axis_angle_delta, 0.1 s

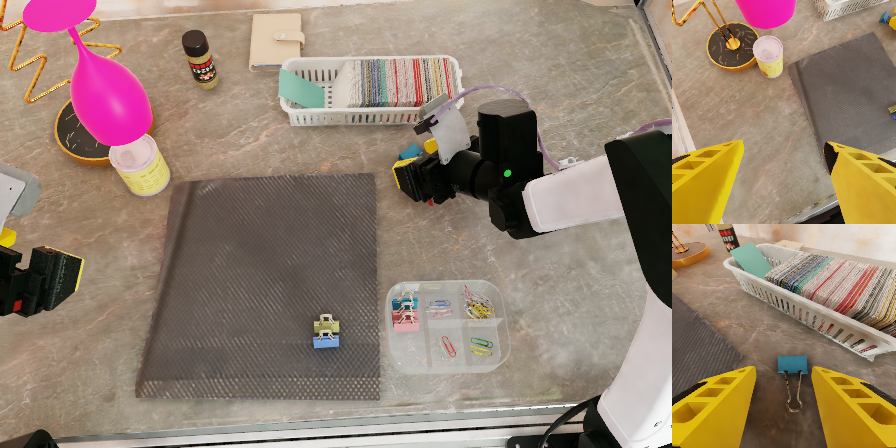R 421 -146 29, 64 52 -56, 60 -80 -6, 54. L 235 304 166, 52 -25 -82, -42 -91 1, 80. Camera -21 -11 703, 45 -1 -89, -5 -100 -1

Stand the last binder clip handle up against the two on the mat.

right position: 1.4 -0.1 1.7; rotation: -0.02 -1.00 0.09 6.0; gripper: 5.3
left position: 0.0 0.0 0.0; rotation: -0.48 0.73 -0.48 0.1; gripper: 8.0
